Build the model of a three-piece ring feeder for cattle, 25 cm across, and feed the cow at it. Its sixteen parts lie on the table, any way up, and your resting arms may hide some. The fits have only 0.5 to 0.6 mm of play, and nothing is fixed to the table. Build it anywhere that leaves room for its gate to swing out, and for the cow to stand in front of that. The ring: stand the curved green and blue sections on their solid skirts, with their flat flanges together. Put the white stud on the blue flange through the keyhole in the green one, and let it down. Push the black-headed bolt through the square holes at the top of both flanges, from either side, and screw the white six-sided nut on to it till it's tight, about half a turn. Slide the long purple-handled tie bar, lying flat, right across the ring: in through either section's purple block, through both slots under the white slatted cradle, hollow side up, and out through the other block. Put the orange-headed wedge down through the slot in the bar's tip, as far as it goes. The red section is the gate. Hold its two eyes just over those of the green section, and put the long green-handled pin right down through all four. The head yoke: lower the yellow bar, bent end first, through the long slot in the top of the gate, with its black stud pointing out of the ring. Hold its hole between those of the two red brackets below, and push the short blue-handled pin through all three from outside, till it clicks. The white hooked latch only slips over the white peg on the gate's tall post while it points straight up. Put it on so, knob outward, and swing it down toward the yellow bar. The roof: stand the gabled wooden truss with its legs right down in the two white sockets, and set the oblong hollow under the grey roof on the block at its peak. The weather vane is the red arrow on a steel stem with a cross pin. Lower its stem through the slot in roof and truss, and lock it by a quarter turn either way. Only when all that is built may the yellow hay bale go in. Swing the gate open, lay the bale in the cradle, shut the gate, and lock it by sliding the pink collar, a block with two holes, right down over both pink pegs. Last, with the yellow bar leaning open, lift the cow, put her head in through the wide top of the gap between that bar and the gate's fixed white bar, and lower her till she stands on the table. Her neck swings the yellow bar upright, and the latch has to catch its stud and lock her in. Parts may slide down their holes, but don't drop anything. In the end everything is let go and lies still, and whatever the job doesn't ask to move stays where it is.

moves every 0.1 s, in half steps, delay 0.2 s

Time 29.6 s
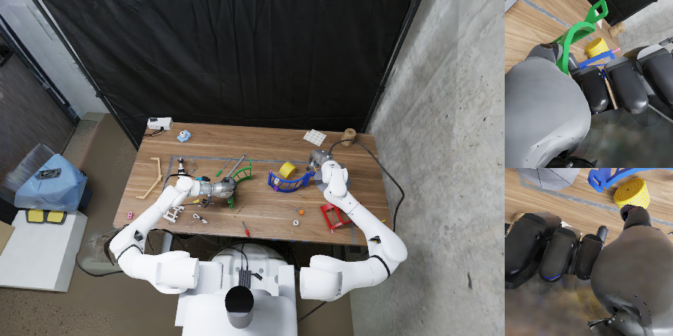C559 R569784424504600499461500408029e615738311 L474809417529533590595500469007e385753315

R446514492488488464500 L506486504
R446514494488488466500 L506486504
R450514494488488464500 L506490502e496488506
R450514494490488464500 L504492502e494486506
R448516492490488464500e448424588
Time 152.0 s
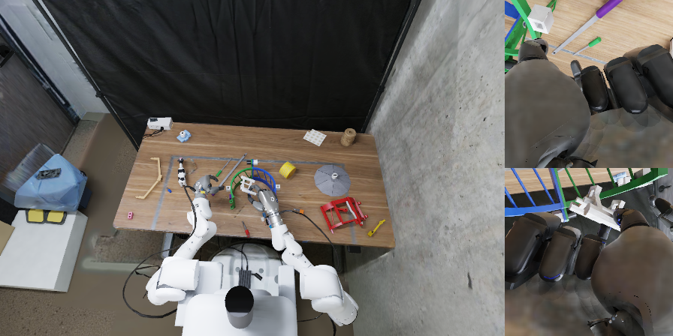C559 R496801395446562557469548418011e583783268 L457804407544586526431514571039e414785288

R482546495510498465491 L471560513493480524500e563520517
R488530497505500480491 L490546504493488512500
R488530497505500482491 L488550503492490510500
R486536499509500474491 L472554511495486514500e554514490
R488534499505500480491 L478548507496488510500e559516479
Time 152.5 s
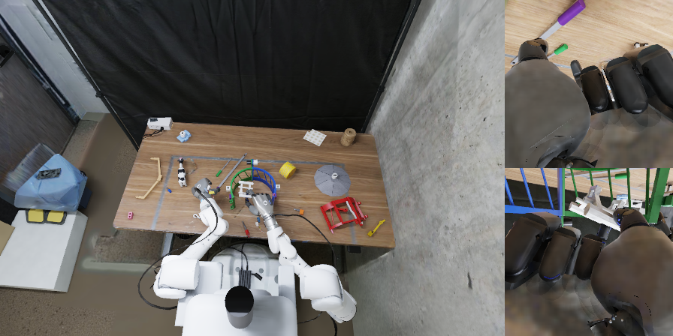C559 R493810394462568563483561423011e581784271 L450816409524593528419503559039e422787294

R484540497507500480491 L492558504496494502500
R484548499509500472491 L494564508
R486536497505500482491 L496546504e545508474
R488532501504498490491 L496520496e543506476
R490534504504500490491 L500512492
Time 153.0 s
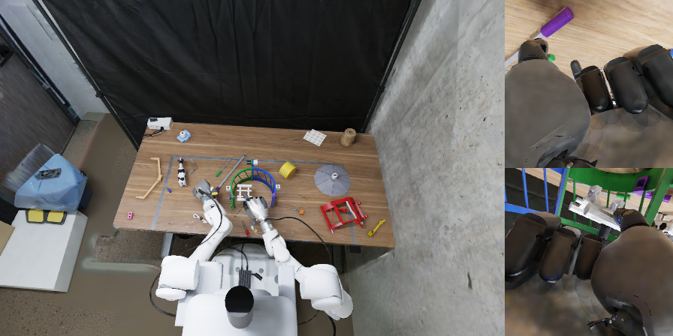C559 R490820393476570567496568427011e578785273 L447827413517594529417498555039e432789291

R490538504502500490491 L500510494
R490526504502500494491 L500506496e527502487
R494520506 L500504498e533502484
R498516508 L502508494
R498516508 L498504498
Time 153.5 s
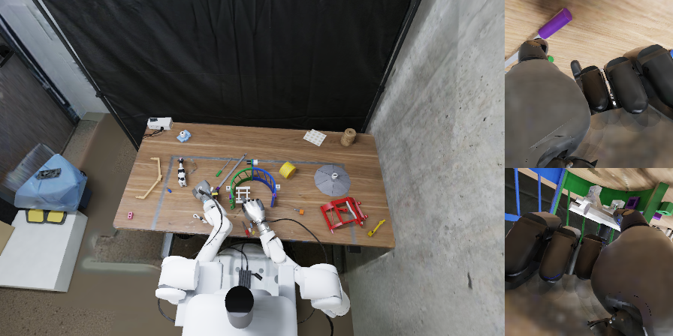C559 R488827394481570568500570428011e575786275 L447828413518594528416499555039e437790287

R496514508
R496514508 Le526500489
R496514506 Le530500489
R498512504 L502504496
R498506502
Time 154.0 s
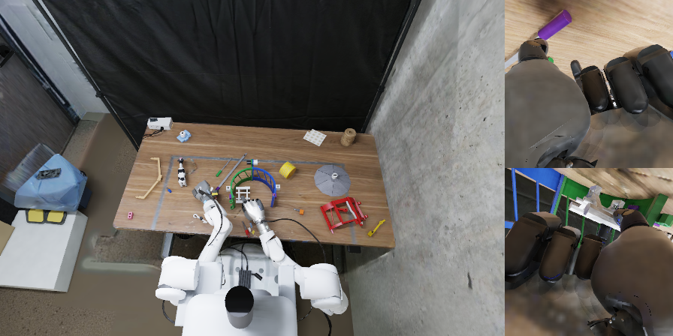C559 R488830396481570569500570428011e573787277 L447828412518594528416500555039e440790286

hold
R496498502
hold
hold
hold
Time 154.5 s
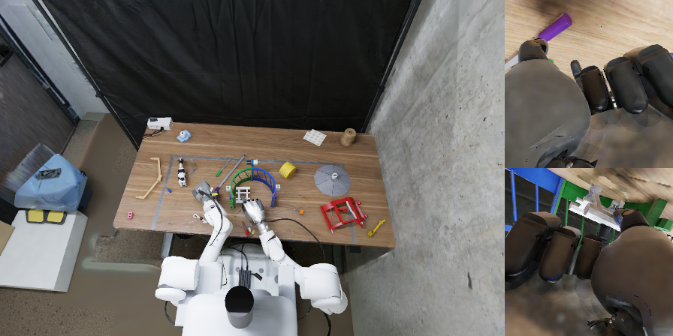C559 R488831396481570569500570428011e573787277 L447828412518594528416500554039e442790286

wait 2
L509492518
L520484533
L526480545
L526486543500502498500
L522490535
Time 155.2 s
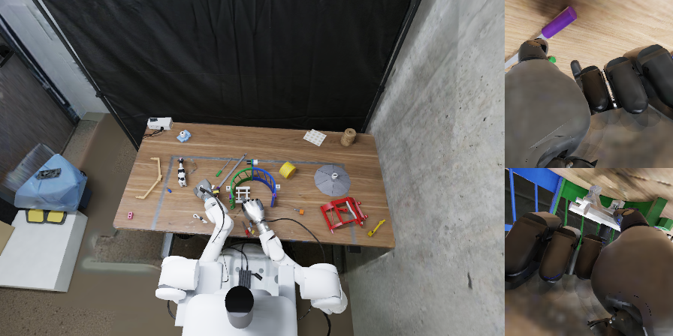C559 R488831396481570569500570428011e573787277 L449827417517595527416500554039e444790289

L513492527e523496521
L511500518e524496509
L506512510
L502514508
L502512508
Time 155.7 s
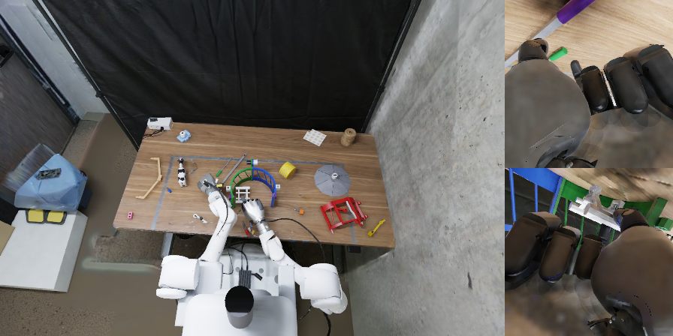C559 R488831396481570569500570428011e573787277 L453827422519595527417501555039e448789295

L504510510
L504512510
L502508508
L500502504
hold
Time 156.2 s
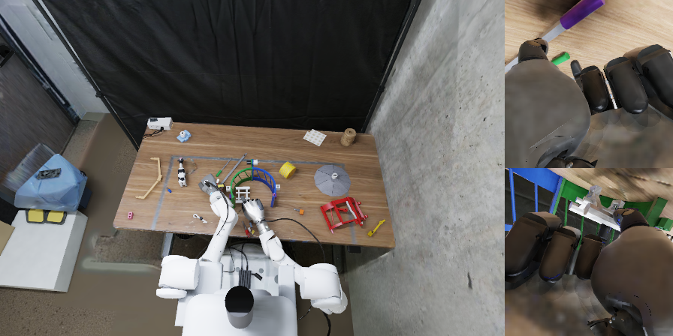C559 R488831396481570569500570428011e573787277 L453830423519595527417501555039e449789296

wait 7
L496496500502500500500e490502500
L490488496506498498500e462504500
L479482487508498500500e426504501
L473488473506500502500e402502500
L472504457500502504500e396494501
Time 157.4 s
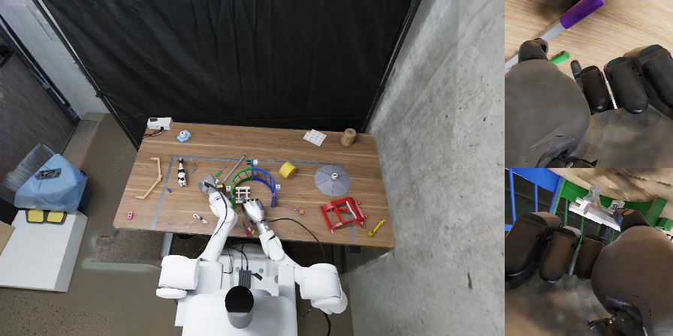C559 R488831396481570569500570428011e573787277 L452829422520593529416502554039e443789296

L474518449494504506500e406490500
L480516461494504506500e436490501
L489504484e472494499
L498498498
hold
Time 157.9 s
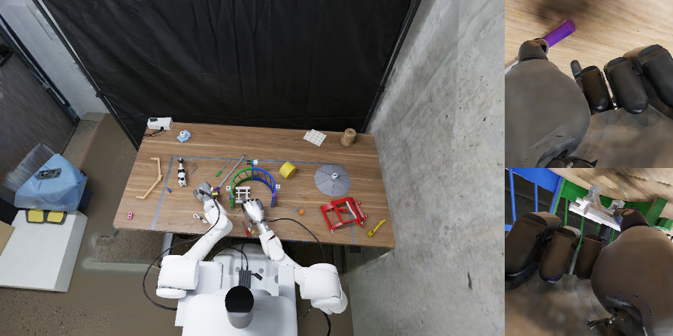C559 R488831396481570569500570428011e573787277 L447832413519595527416501555039e426788296

hold
hold
L504514504502500500488
L506528510502502500488
L504538508
L500532506e539508480
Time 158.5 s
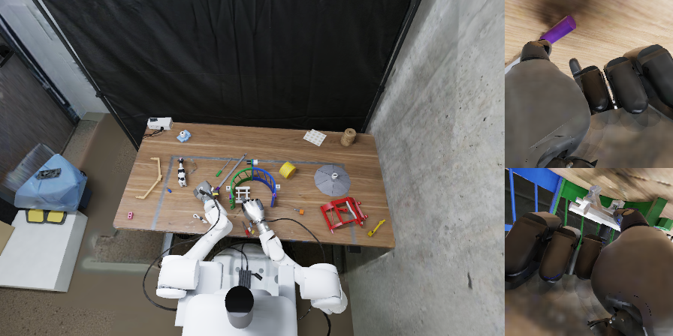C559 R488831396481570569500570428011e573787277 L448834415519594528417500556026e427788295

L500522504e541508480
L502526496
L498524498
L498518502
L500514502e520502489
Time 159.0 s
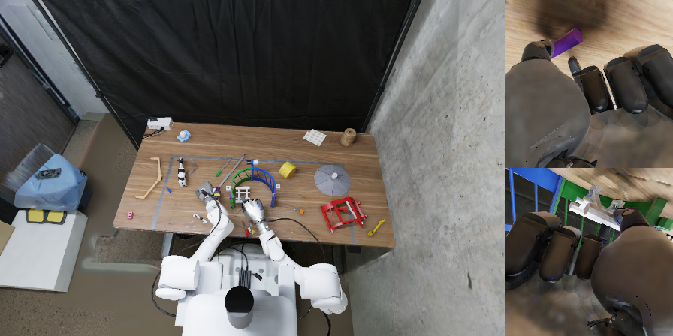C559 R488831396481570569500570428011e573787277 L449839417519594528417500556026e434789292

L500512502e524502489
L502518498
L498516496
L496508498500500500475
L496506498500500500475
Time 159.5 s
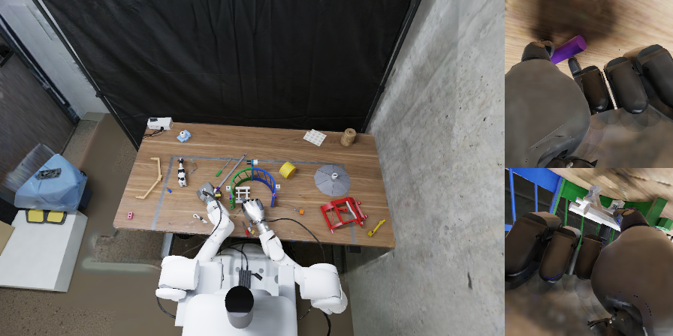C559 R488831396481570569500570428011e573787277 L450841417519594528417500556026e438790292

L496506496500498500489
L496506496498498500489
L498506496498500500489
L498504496
L498504496
